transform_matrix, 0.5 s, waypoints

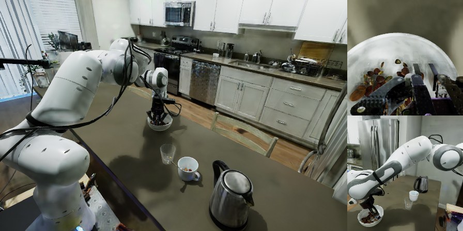R 569 232 52, -36 -25 -90, -89 39 24, 16. Camera -9 -469 641, 63 60 -49, 70 -71 3
matrix: -0.294 -0.886 -0.358 0.569 -0.885 0.394 -0.248 0.232 0.361 0.244 -0.900 0.052; gripper: 0.016

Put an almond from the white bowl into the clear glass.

matrix: -0.297 -0.894 -0.337 0.570 -0.891 0.386 -0.239 0.236 0.344 0.229 -0.911 0.043; gripper: 0.017
